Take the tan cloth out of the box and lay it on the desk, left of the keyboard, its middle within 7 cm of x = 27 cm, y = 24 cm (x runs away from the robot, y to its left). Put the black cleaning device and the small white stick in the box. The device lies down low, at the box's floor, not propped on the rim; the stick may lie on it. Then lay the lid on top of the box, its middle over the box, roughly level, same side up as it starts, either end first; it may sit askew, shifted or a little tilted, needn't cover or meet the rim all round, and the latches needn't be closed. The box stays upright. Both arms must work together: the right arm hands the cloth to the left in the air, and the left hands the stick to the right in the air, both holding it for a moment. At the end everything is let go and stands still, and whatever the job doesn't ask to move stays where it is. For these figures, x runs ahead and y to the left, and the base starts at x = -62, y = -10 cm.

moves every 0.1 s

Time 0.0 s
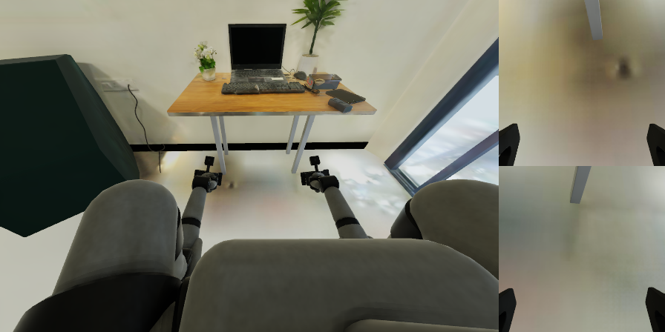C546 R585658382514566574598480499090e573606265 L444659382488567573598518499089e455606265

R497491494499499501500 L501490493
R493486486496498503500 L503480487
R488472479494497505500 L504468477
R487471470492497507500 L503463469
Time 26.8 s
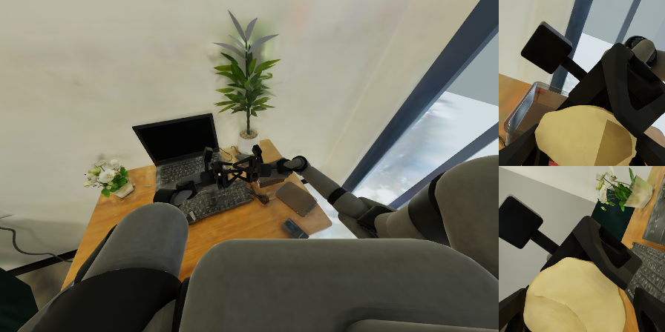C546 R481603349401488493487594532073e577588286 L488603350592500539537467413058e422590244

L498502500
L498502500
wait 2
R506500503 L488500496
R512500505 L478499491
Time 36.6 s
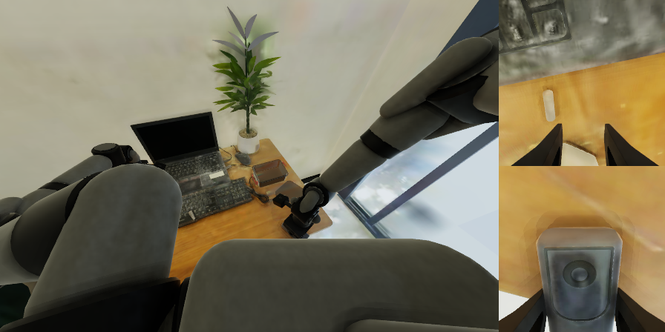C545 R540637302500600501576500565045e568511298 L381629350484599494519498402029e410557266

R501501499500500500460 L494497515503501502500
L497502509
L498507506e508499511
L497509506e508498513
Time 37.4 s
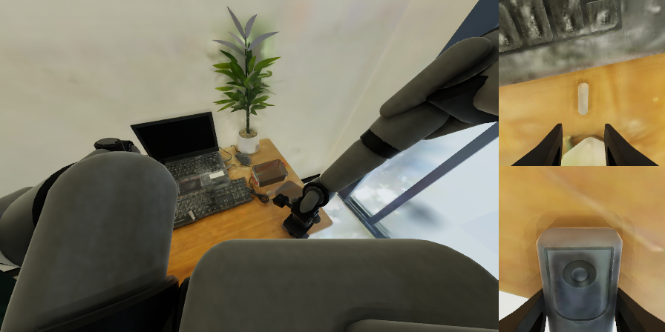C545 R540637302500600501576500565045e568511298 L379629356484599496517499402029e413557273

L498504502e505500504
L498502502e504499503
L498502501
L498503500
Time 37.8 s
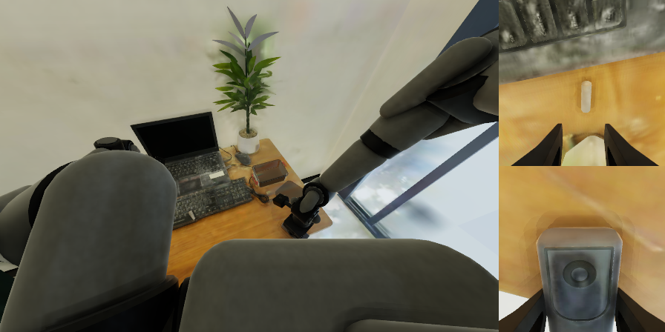C545 R540637302500600501576500565045e568511298 L379629357483599497517499402029e413557273

L499505500
L500504500
L499503499
L499502499
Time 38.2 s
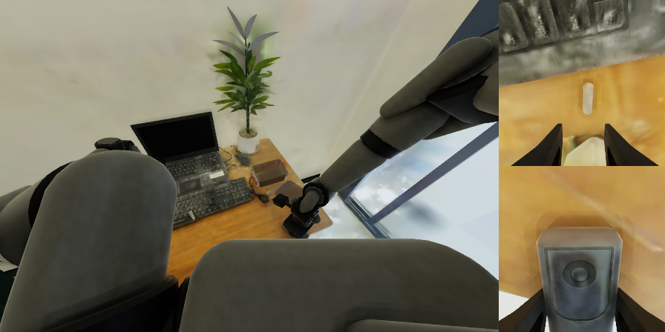C545 R540637302500600501576500565045e568510298 L379629357483598497517500401029e413557273

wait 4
R499490502 L499501500500500500494
R498478506 L498502499500500500494
R496469514500499500490 L499502500500500500495
R493466520500497501490e511479484 L498502499
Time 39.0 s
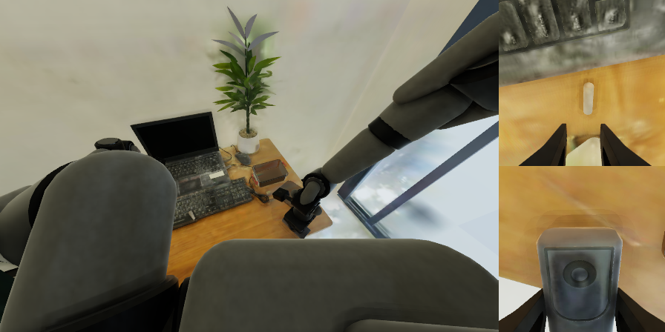C545 R540630306501600500575499567045e569505295 L379629357483598497517500402023e413557273

R494467519500496501490e513483484 L499502499
R494474523500492501490 L499502499
R494480528500487500490 L499502500
R492485529501488500490 L498502500
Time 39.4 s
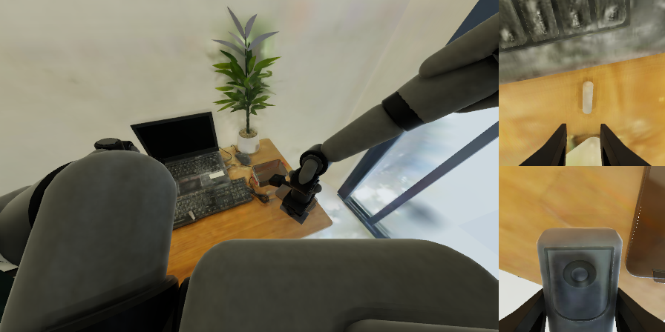C545 R538620315500600501566499575045e570500291 L378630357483598497518500402023e413557273

R491491529500485500490e495502503 L498502500e500496503
R490497530499482500490e497508507 L499502500e500495502
R489500535500481501490 L500501500
R491502531498480500490 L497499501
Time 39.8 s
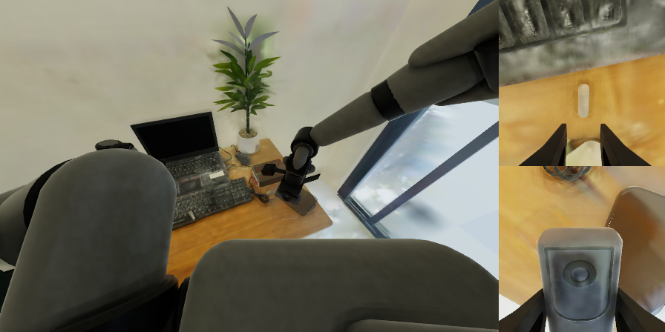C545 R535618329500600502545499589045e567501293 L378631356482598496518499402023e414556274

R489501531498479500490 L497500501
R488499534499480500490e494511509 L498501500
R487500533499480500490e496512509 L499501501
R489501531499481500490 L498501501
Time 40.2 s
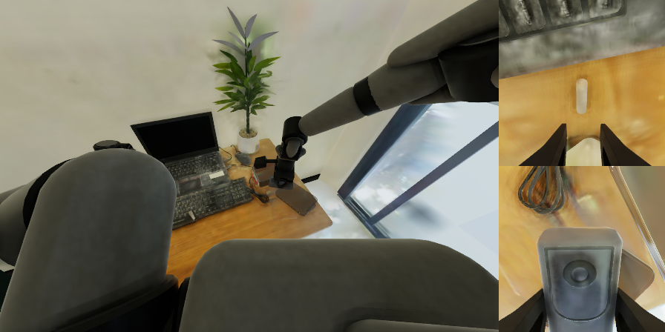C545 R530617343500600501517499599045e563504297 L376632355482598496518499402023e414556274

R492502532499481500490 L498502500
R489501532499480500490 L499502501501502500500
R489501532499479500490 L499502502
R490502531499479500490e493516509 L499502501
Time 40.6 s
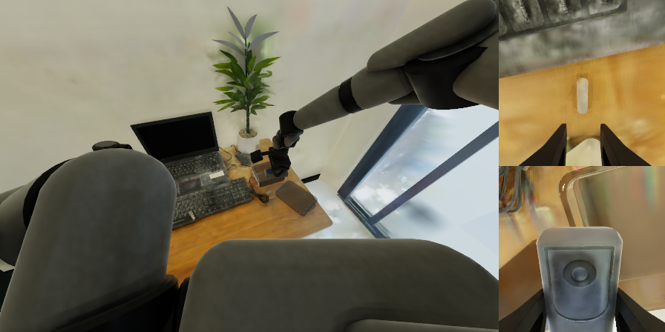C545 R527617357500600502488498599045e558508300 L376632355482598497517500401023e414556274

R490504531499480500490e494520510 L498503500
R490506531498481500490 L499503501
R492520518498488500490 L499504500
R493533507499495500490 L500504501
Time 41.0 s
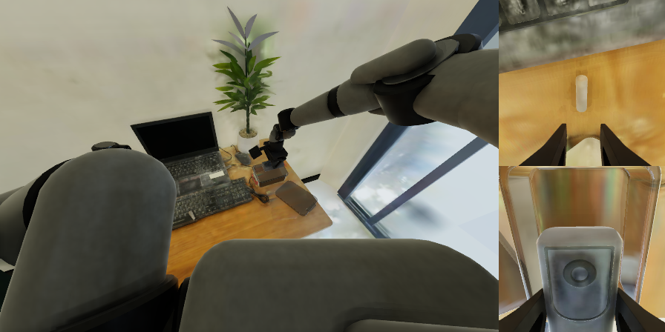C545 R525621369500600502468498595045e556516303 L375633355482598497517500401023e414556274

R494532497498497500490 L500503501
R494528497 L501503501
R498526500 L500503501
R499524501 L500504501
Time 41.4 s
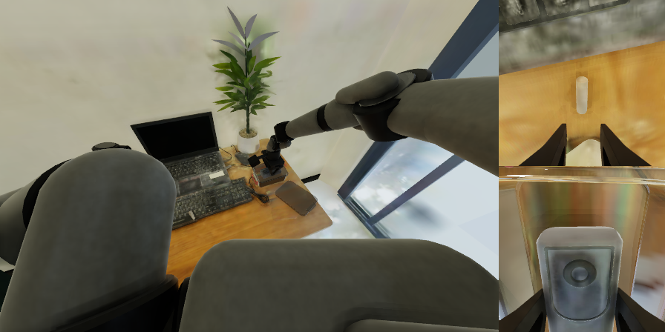C545 R524632369501600501466500594045e554524306 L375633355482598497517500401023e414556274

R498524496 L501504501
R497513498 L501503502
R498504500 L501503501
R499500501500500500514 L501503501
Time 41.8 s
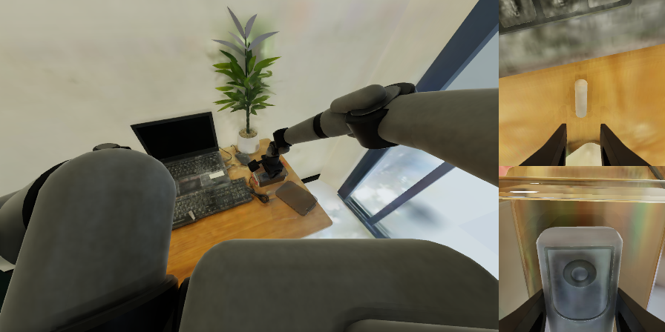C545 R524637368500600500466500594045e553528307 L375634355482598497517500401023e414557274

R499500502500500500512e504502500 L501503502
R499491501500500500511e506495499 L501503501
R500483499 L501503501
R505479499 L501502501
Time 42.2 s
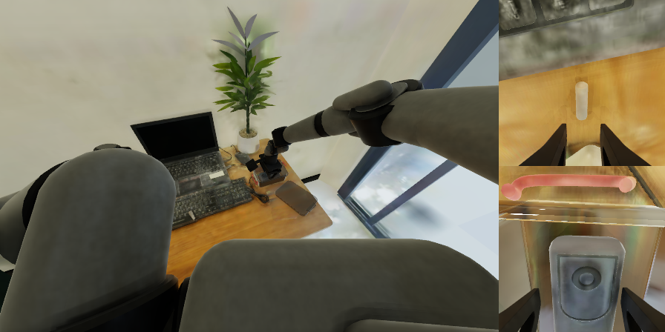C545 R522634367499600500464500593055e554526306 L375635355482598497517500401023e414557275

R505477504 L501502501
R504481503 L500502501
R501486500 L500502501
R501489499 L501502501
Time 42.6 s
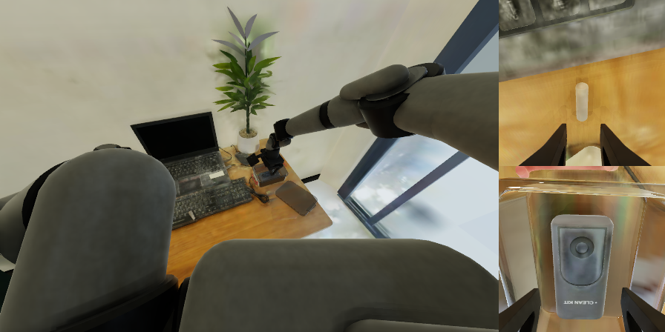C545 R523627368500600500464500593055e555522305 L375635355482598497516500401023e415557275

R502492500
R502493501 L500502500
R502492500
R501490500
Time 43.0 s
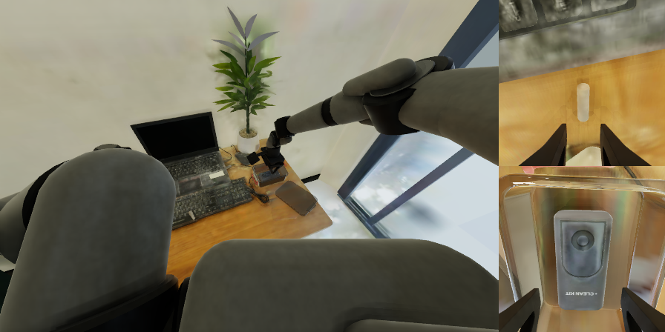C545 R523625368500600500464500593055e555520305 L375635355482598497516500401023e415557275

R501490500 L500502500
R501492501
R500495500
R500497500
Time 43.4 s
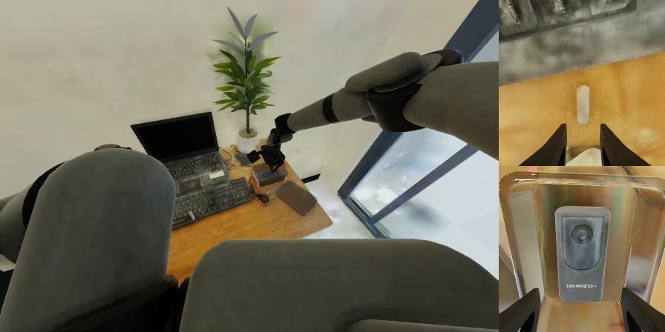C545 R523623368500600500464500593055e556518304 L375635355482598497516500401023e415558275

hold
hold
hold
hold
hold
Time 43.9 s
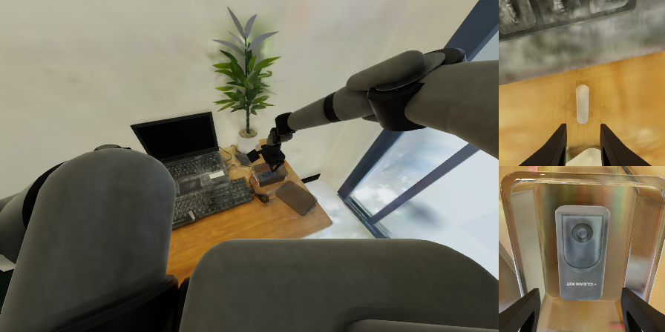C545 R523622368500600500465500594055e556518304 L375635355482598497516500401023e415558275

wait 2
L500505500
L499508500
L501507500
L502507501
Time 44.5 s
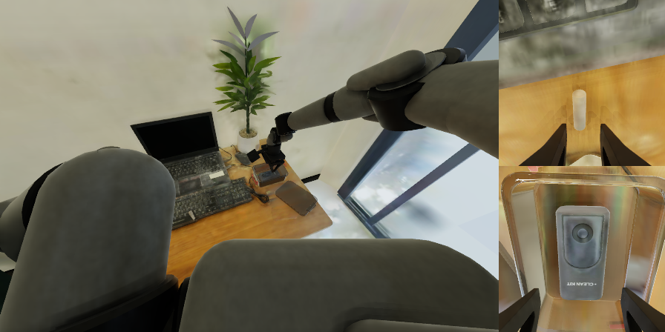C545 R523622368500600500465500594055e556518304 L375638355482598497516500401023e415559276

L500507501
L501507501
L501506502
L500506503
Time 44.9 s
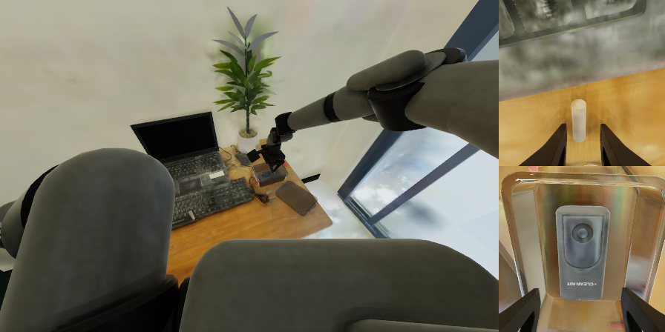C545 R523622368500600500465500594055e556518304 L374640355482598497516500401023e416560277

L500504502
L501503501
L502502501
L502503501500500499482
